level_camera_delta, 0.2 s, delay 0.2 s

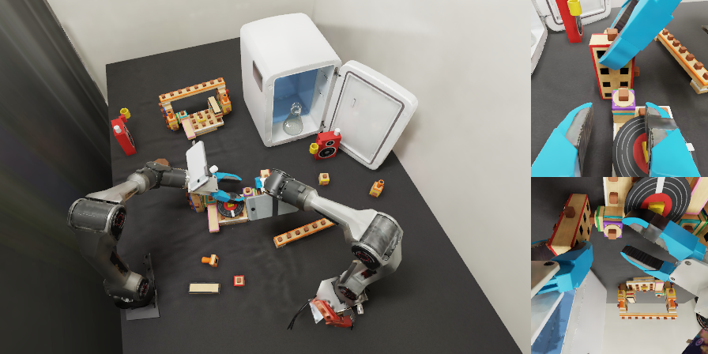R 22 924 536, -9 87 49, -98 0 -17, 41. L -78 945 508, 85 51 15, 16 2 -99, 59. Camera 1030, 1 86 51, 100 -1 0

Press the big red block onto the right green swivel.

R500500500500500500459 L504498496498500498501
